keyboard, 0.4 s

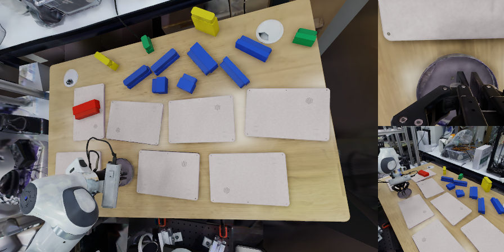R -473 664 -121, 3 100 -1, -10 0 -99, 12. Camera 700, -28 95 11, 96 28 0

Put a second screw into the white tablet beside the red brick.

> d1 f8 w1
